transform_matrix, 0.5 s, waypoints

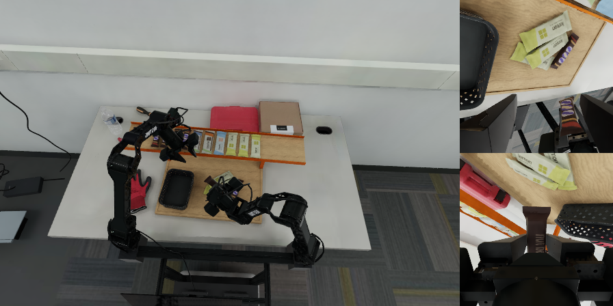R 248 12 193, 73 39 -57, -65 65 -40, 28. L 359 152 249, -22 -53 -82, 29 -84 46, 53. Camera -164 -39 1213, 51 1 -86, 7 -100 3
right matrix: -0.213 -0.651 0.728 0.248 -0.658 0.646 0.386 0.012 -0.722 -0.397 -0.566 0.193; gripper: 0.028
left matrix: 0.930 0.294 -0.219 0.359 0.141 -0.839 -0.526 0.152 -0.339 0.459 -0.822 0.249; gripper: 0.053

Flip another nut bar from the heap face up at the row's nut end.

right matrix: -0.016 -0.541 0.841 0.274 -0.558 0.702 0.442 0.036 -0.829 -0.462 -0.313 0.217; gripper: 0.013
left matrix: 0.821 0.412 -0.396 0.326 0.086 -0.773 -0.628 0.102 -0.565 0.482 -0.670 0.255; gripper: 0.054
